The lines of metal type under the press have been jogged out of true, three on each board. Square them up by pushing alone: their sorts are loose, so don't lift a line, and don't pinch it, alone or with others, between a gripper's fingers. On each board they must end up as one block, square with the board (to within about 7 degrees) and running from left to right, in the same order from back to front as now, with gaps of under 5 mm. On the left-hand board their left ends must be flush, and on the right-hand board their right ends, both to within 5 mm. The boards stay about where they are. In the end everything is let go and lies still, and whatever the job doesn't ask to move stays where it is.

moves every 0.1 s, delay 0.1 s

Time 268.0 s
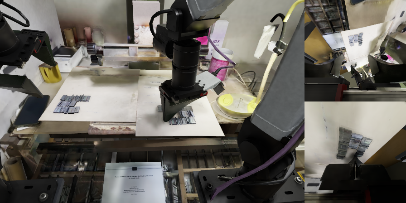C537 R513588343503600497537496407000 L437559345495593537503463593086

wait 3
R495495503503501501500
R490491505505501502500
R489482505507500504500
R489474506508500505500
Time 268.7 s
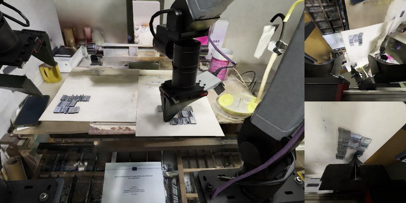C537 R513587343504600498538496407000 L437559345495593537503463593086

R495462505511500507500
R501456503513500509500
R507450501515500511540
R510449500515499512540
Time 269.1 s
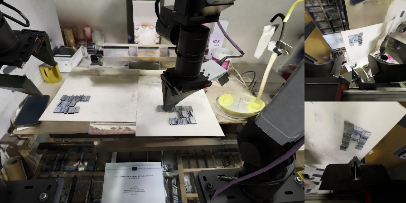C537 R513574344496599511537512408012 L437559345495593537503463593086

R515458501513499509540
R515465504512500508540
R507478504508499506540
R499486503505497505524
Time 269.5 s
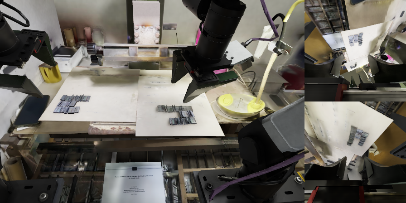C537 R521563345492597524532525409081 L437559345495593537503463593086

R492491503503496504507
R491492504503497505500
R491492506503498505500
R491491506504498505500
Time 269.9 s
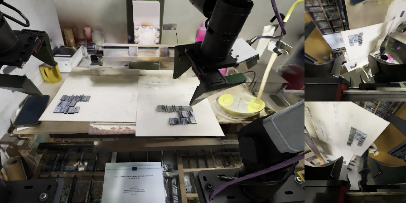C537 R521563344491597523534525409086 L437559345495593537503463593086

R492492507504498504500
R493493507504499504500
R495494506504499503500
R496496505503500502500
